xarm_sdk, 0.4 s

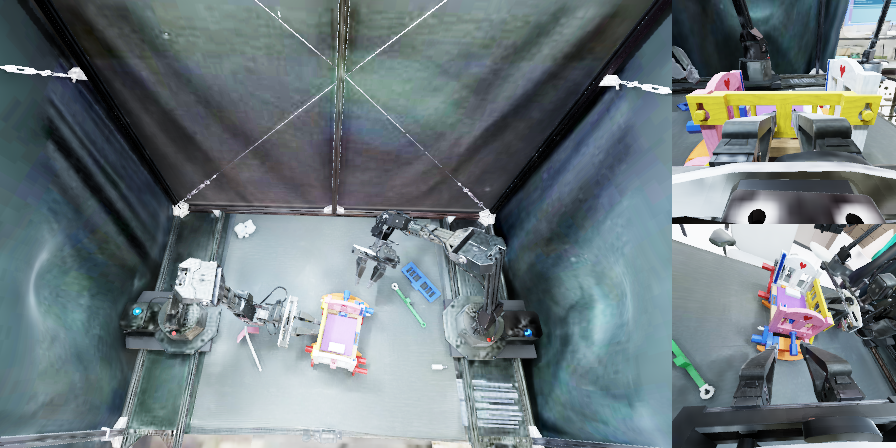R 106 -97 126, -81 34 -48, 15 91 38, 31. L -28 40 106, -17 -98 0, -98 17 0, 15. Camera -262 9 1215, 47 -1 -88, 2 -100 2
right.set_servo_cartesian([106.2, -96.7, 125.8, 141.5, -52.3, -157.4])
right.set_gripper_position(433)
left.set_servo_cartesian([-28.3, 39.8, 105.8, 133.2, -89.9, -53.3])
left.set_gripper_position(212)

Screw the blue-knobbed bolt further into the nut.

right.set_servo_cartesian([106.1, -96.4, 126.0, 141.5, -52.2, -157.4])
right.set_gripper_position(436)
left.set_servo_cartesian([-29.1, 38.2, 95.6, 124.6, -89.9, -44.5])
left.set_gripper_position(0)
